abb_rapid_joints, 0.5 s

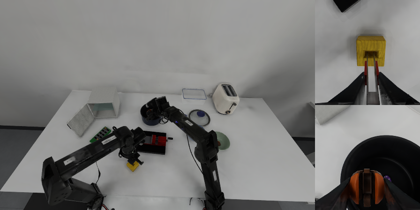R joints 34 124 112 -29 -7 -12, 492 51 132, 52 53 -67, 74 -67 4, 39. L joints -43 83 72 -78 -1 -6, 176 135 111, -1 1 -100, -61 -79 -1, 17. Camera -80 8 824, 68 -1 -73, 3 -100 3
T_ROB_R: MoveAbsJ [34.0,123.8,111.9,-28.9,-7.3,-12.4], vmax, fine, tool0;
T_ROB_R: g_MoveTo 39.4;
T_ROB_L: MoveAbsJ [-43.3,82.6,71.6,-77.9,-1.4,-6.4], vmax, fine, tool0;
T_ROB_L: g_MoveTo 16.7;

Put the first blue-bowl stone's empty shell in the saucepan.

T_ROB_R: MoveAbsJ [33.4,127.8,114.8,-21.4,-2.0,-5.2], vmax, fine, tool0;
T_ROB_R: g_MoveTo 33.7;
T_ROB_L: MoveAbsJ [-43.2,82.7,68.8,-74.9,-1.5,-6.1], vmax, fine, tool0;
T_ROB_L: g_MoveTo 13.3;
